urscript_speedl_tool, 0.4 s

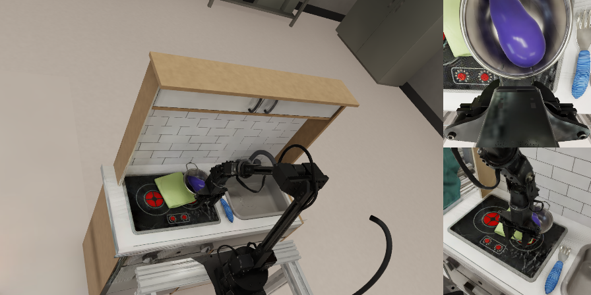R 311 797 584, 1 100 -2, 92 0 39, 35. Camera 916, 30 67 68, 91 -41 0

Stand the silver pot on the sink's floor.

speedl(in_tool([0.017, 0.092, -0.002, 0.00, 0.04, 0.68]), a=5)
rq_move(255)
